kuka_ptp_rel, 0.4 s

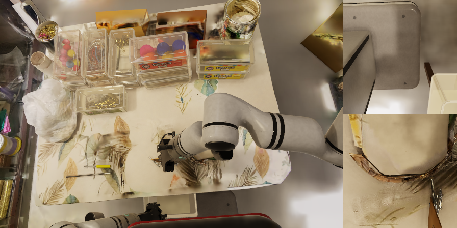R joints 54 110 -133 -94 59 71 167, 221 75 66, -4 44 -90, -100 1 5, 1. L joints 30 -107 129 120 145 75 -291, 54 97 -18, -3 -44 -90, 100 -2 -3, 2. Camera 156 -19 715, 28 8 -96, -9 -99 -11

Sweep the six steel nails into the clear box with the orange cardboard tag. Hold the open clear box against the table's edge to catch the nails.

R: PTP_REL {A1 -1.14, A2 -0.01, A3 -3.66, A4 -5.24, A5 -1.17, A6 -0.17, A7 6.60}
R: GRIP(0.0)
L: GRIP(0.0)
